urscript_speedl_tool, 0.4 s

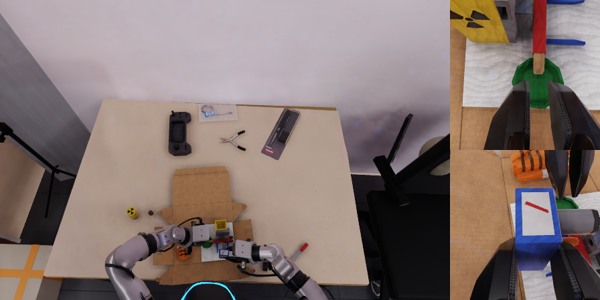R 26 1018 155, -85 52 6, 7 0 100, 22. L -58 1057 208, 59 80 5, 10 0 -100, 14. Camera 1098, 1 87 48, 100 -2 0

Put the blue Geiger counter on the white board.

speedl(in_tool([-0.017, 0.012, 0.020, 0.20, 0.01, -0.12]), a=5) # right
rq_move(225) # right
speedl(in_tool([0.000, 0.000, 0.000, 0.00, 0.00, 0.00]), a=5) # left
rq_move(206) # left
